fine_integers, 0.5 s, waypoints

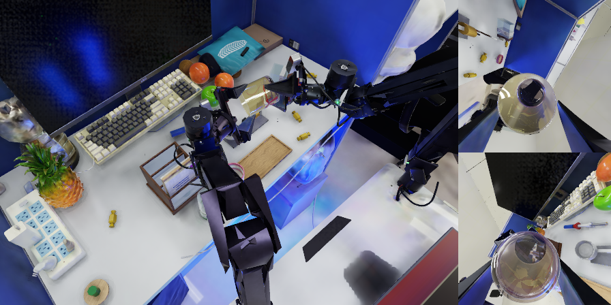R 391 -53 237, 66 75 1, 33 -29 -90, 77. L 400 3 231, 22 -98 -1, 40 8 91, 87. Camera 18 368 766, 44 -35 -83, -62 -78 0
39101,-5279,23730,-16279,2161,-9175,7684,40046,319,23099,15015,4986,-1614,8687

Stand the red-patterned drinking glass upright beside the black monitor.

39102,-5281,23728,-16288,2162,-9154,3602,40444,-796,22680,15034,5121,-1592,8780
